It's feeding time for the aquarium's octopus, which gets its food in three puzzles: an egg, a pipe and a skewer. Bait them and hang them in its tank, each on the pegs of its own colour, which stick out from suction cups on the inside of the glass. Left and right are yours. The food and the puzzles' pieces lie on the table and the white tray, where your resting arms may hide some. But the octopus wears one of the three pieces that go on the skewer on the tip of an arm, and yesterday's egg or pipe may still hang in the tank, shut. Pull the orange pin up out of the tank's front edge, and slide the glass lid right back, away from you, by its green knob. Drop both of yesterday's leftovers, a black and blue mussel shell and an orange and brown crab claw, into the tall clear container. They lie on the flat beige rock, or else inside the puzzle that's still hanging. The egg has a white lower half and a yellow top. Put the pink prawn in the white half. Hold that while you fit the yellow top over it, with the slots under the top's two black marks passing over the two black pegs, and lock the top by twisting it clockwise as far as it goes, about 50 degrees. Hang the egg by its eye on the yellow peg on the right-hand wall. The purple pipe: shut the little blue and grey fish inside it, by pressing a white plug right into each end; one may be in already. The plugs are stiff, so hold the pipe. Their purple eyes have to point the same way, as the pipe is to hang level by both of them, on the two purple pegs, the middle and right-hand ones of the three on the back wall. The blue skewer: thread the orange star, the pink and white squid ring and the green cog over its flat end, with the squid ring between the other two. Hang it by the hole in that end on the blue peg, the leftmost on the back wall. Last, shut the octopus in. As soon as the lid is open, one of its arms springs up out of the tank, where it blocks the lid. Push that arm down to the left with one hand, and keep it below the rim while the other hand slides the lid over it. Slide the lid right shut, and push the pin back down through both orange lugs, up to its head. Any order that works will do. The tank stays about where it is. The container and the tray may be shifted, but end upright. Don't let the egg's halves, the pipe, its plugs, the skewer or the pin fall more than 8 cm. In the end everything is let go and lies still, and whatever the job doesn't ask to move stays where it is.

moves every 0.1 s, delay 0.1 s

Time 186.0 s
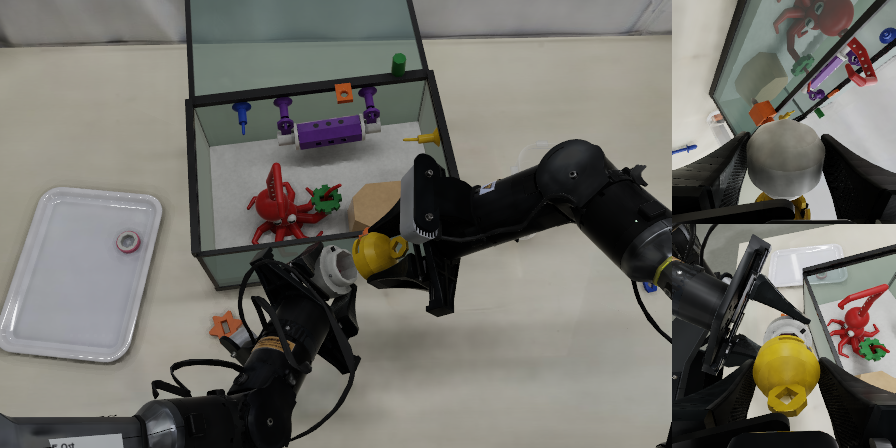C567 R505657308425566494504513599051 L494669310532549581443442558058

R491510502
R491511503
R493510502
R496509502
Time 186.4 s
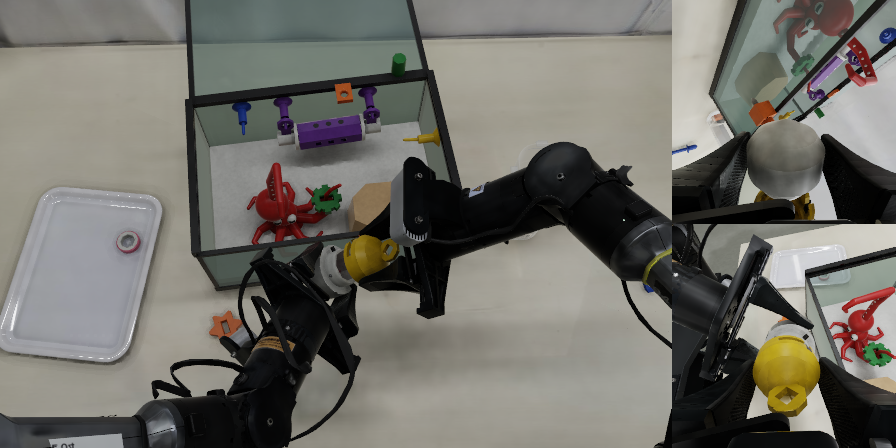C567 R503658308425566494503513599051 L494669310532549581443442558058

R497508501
R498508501
R498508501
R498508501
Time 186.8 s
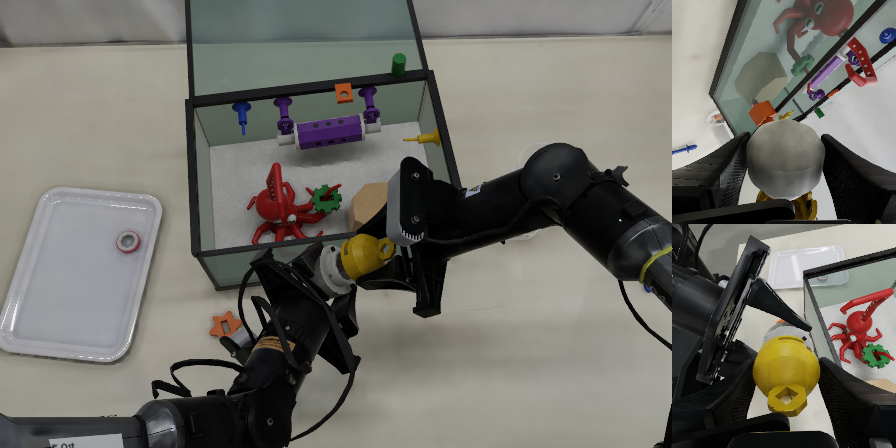C567 R502659308425566494504512599051 L494669310532549581443442558058

R499507500
R500504500
hold
hold
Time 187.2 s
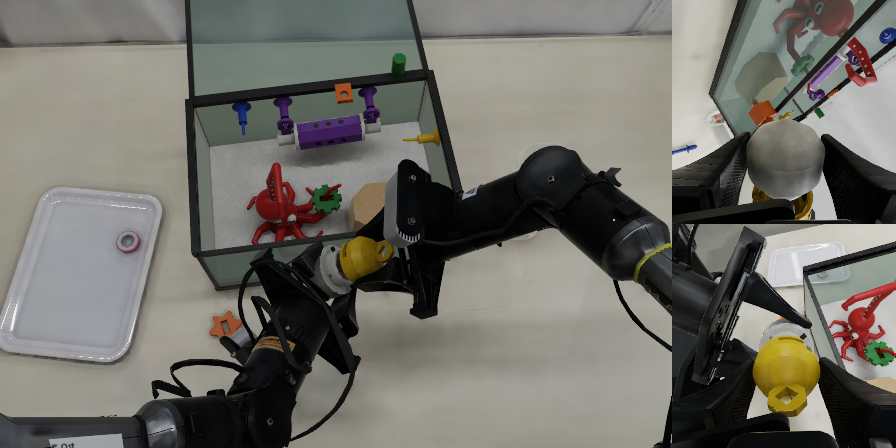C567 R502660308425566494505513599051 L494669310532549581443442558058

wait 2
R498502500
R496503500499501501490
R495504500498502501490
R495504500498503500490
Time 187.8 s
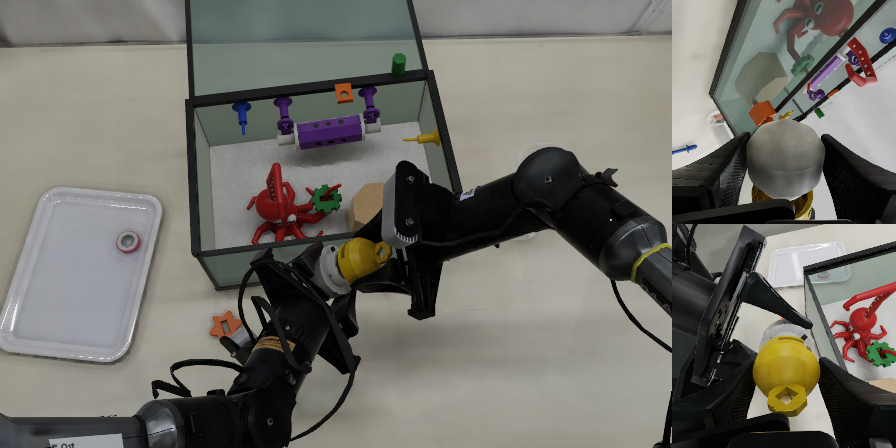C567 R501661308425566494505514599051 L494669310532549581443442558058

R497502500
hold
R498502500
R496504500
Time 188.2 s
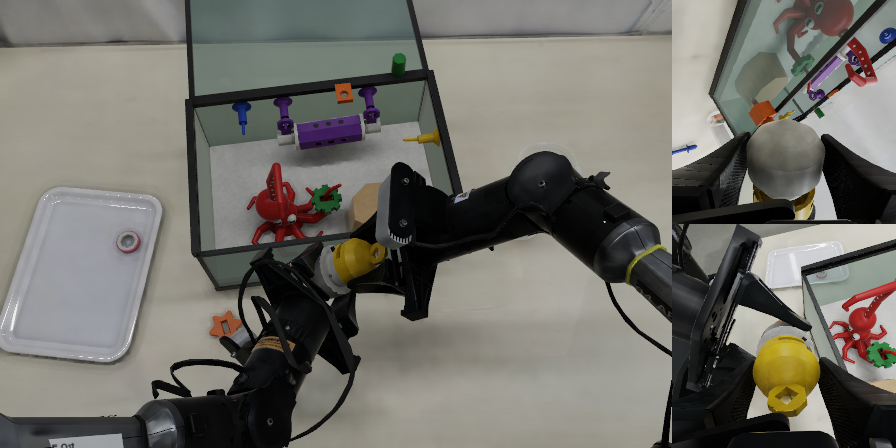C567 R500662308425566495506514599051 L494669310532549581443442558058

R494506500
R493506500
R491508500
R488510500
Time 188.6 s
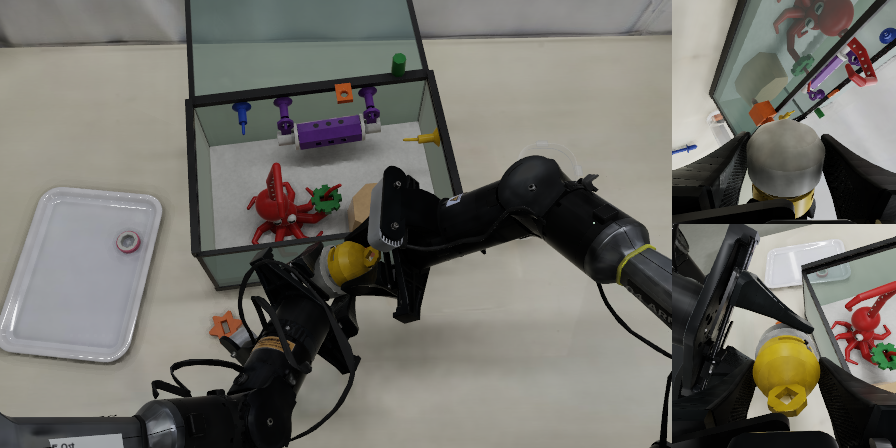C567 R498664308425566495507515599051 L494669310532549581443442558058

R486512499
R486512499
R488510498 L503497499
R492508497 L506495498
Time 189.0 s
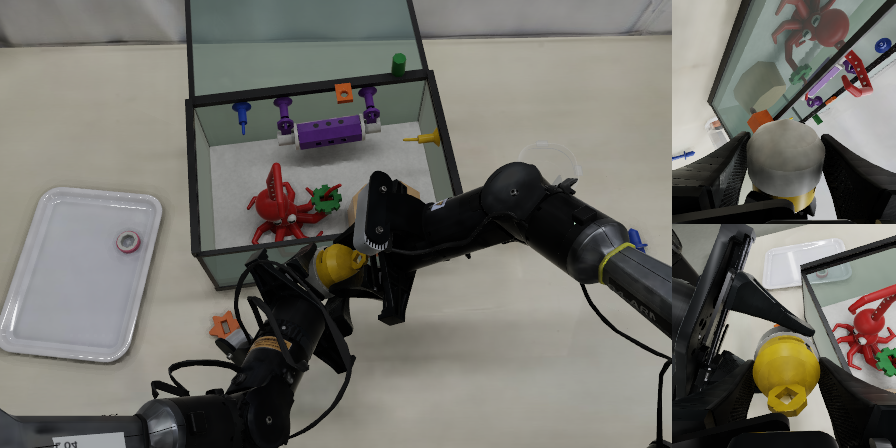C567 R495667309425566496508515599051 L491671311529551581442442557058

R494506496 L509493498501503498490
R495505496 L510492498502503498490
R496504496 L511491498502504498490
R499501496 L511491498502504498490
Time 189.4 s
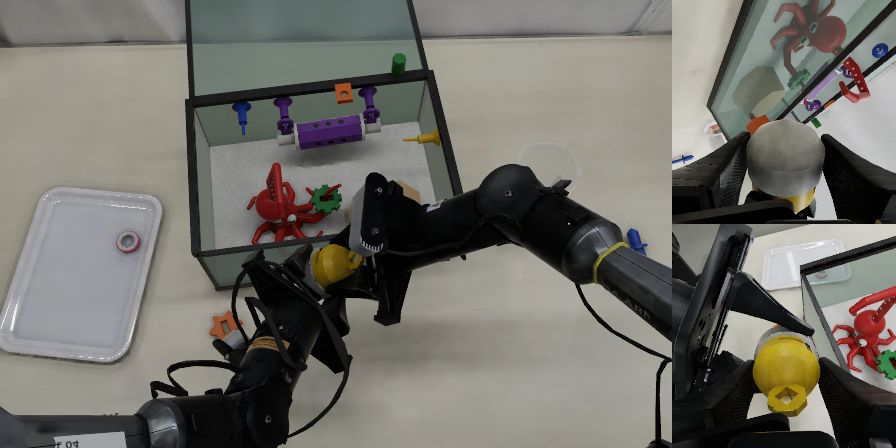C567 R494667309425566496508515599051 L491672311528551581442442557058

R503498496 L511491497502504498490
R506495496 L511491497502504498490
R509493497 L510491498501503498490
R508494497 L509493498501503498490
R505496498 L506495498
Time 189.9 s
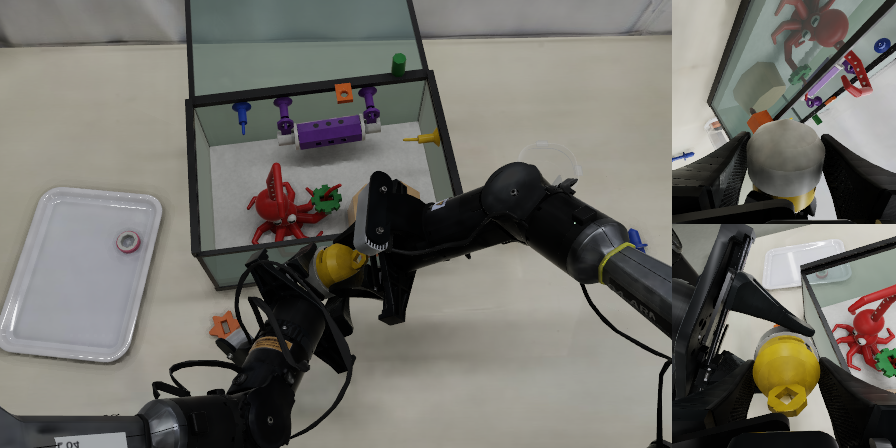C567 R496666309425566496507515599051 L492671311529550581442442557058

R502498498 L503498498
R501498498 L502498498
R501499498 L501499499
R501498498
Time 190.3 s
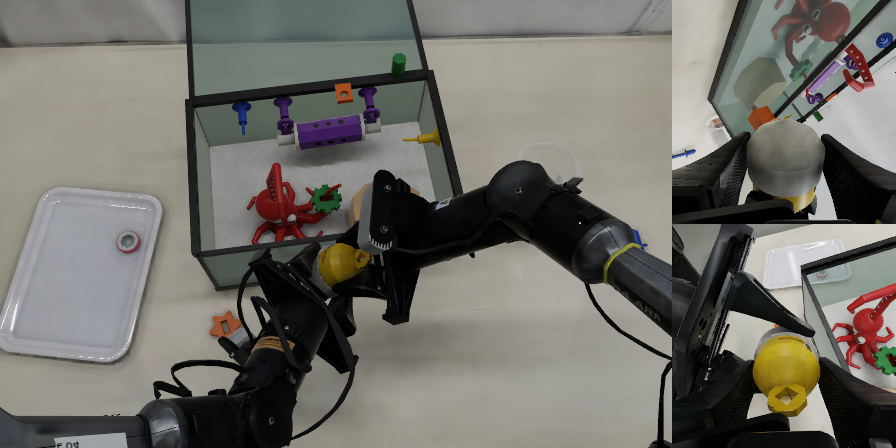C567 R496666308425566496507515599051 L493670311530550581443441557058

R501499499
hold
R501499499499498500490
R501499499499498501490
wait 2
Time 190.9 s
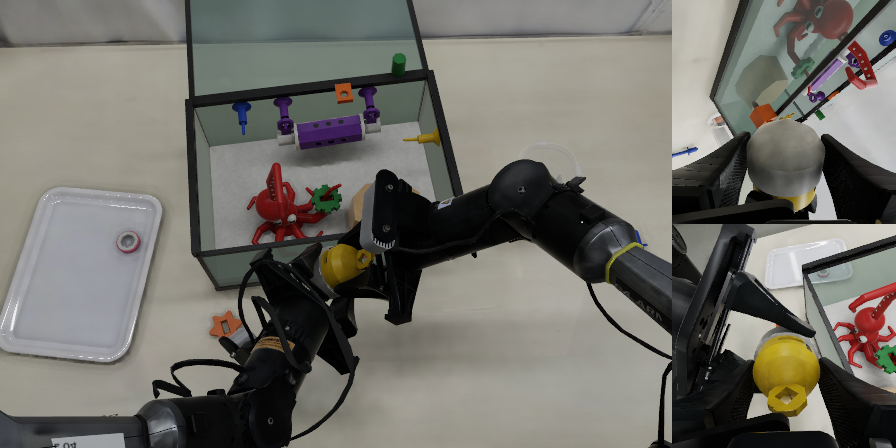C567 R497666308425566495507516598051 L493670310532550581443442558058

hold
hold
R499500500497501500490
R499500500495503500490
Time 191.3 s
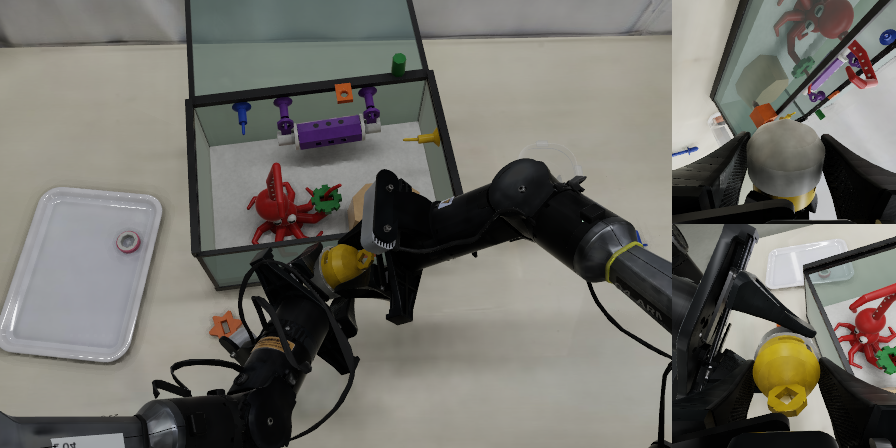C567 R497665308425565494506516599051 L494670310532550581443442558058

R499500500494504500490
R499500500493505500490
R499500500492506500490
R499500500492507499490
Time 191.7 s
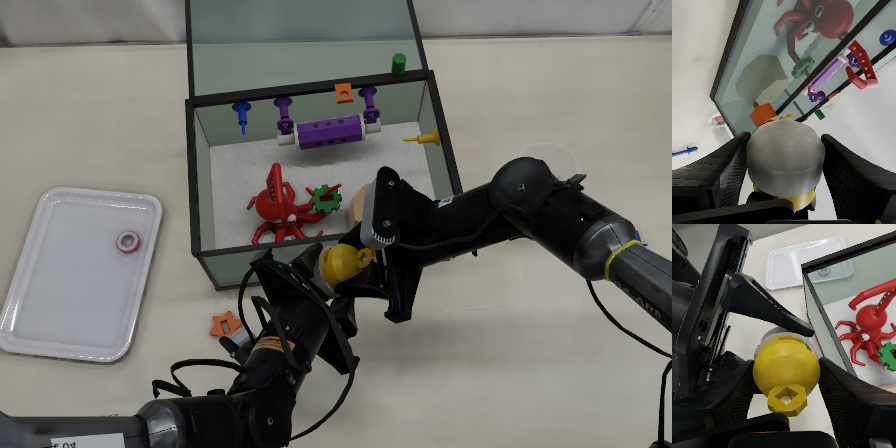C567 R497665308425565493509520598051 L493670310532550581443442558058

R499500500491508499490
R499500500490509499490
R499500500487511499490
R499500500485513499490
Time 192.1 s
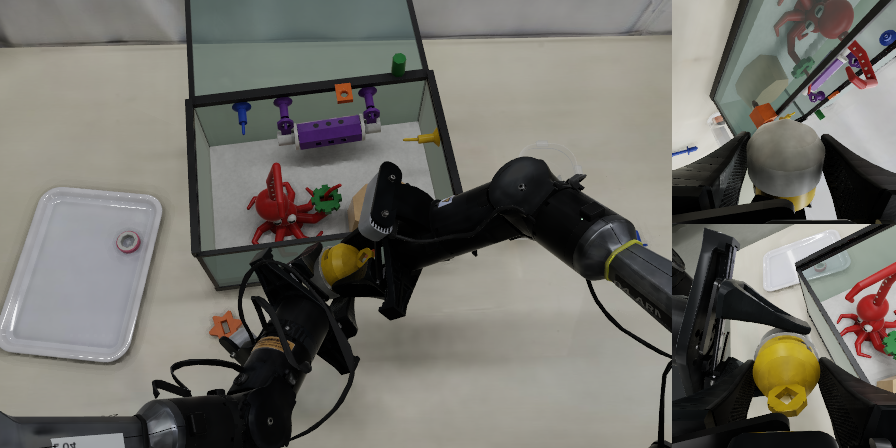C567 R497665308425565493517529594051 L493670310532550581443442558058

R499500500483515499490
R499500500482516498490
R499500499481517498490
R499500500481517498490
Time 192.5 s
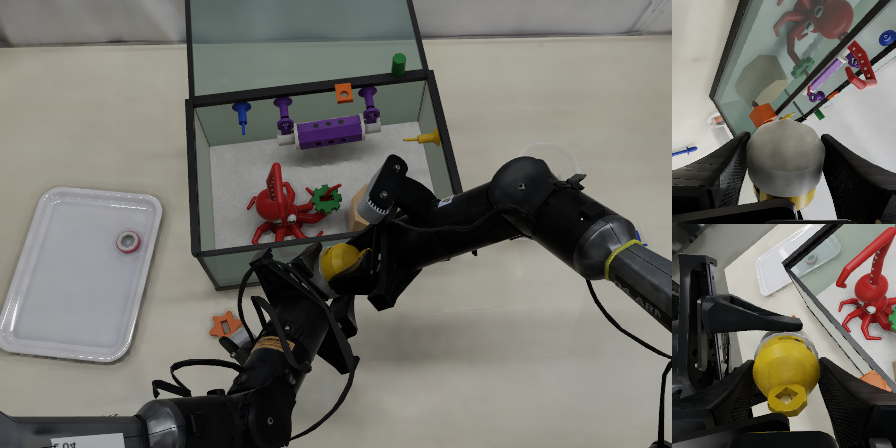C567 R497665308425565493532545583051 L493670310532550581443442558058

R499500500482517498490
R499500500482517498490
R499500500483516498490
R499500499485515498490
